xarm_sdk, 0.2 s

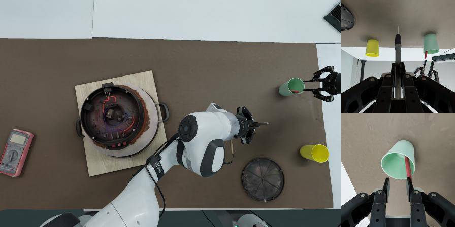R 668 -577 139, 19 34 -92, -97 -9 -23, 32. L 500 -316 200, 7 -80 -60, 100 8 0, 11. Camera 458 10 879, 12 -2 -99, 0 -100 2
right.set_servo_cartesian([668.3, -576.6, 138.8, -166.1, 18.5, -80.5])
right.set_gripper_position(309)
left.set_servo_cartesian([499.7, -316.0, 200.4, 179.6, 53.2, 94.2])
left.set_gripper_position(104)

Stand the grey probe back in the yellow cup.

right.set_servo_cartesian([635.1, -549.9, 185.6, -169.0, 17.1, -81.7])
right.set_gripper_position(385)
left.set_gripper_position(0)
